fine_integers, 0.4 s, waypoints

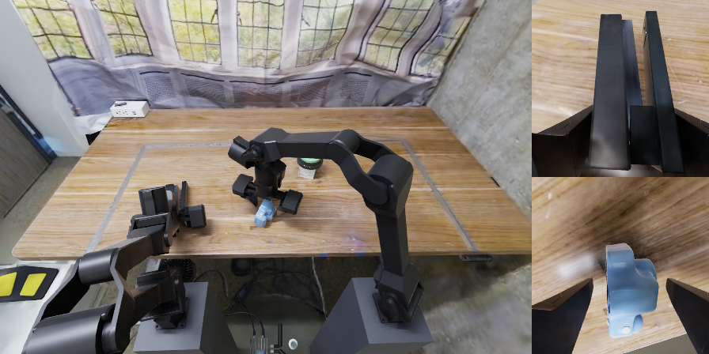R 260 28 42, 5 -1 -100, -42 -91 -1, 67. L 259 298 16, 73 13 -67, 18 -98 0, 56. Camera -173 39 629, 69 -1 -72, -2 -100 0
26008,2774,4230,30633,-6760,822,6737,25895,29807,1589,-27949,-2475,-12393,5644

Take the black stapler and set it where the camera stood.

26002,2768,3707,30633,-6755,820,5371,25923,29811,1498,-27944,-2490,-12390,8600
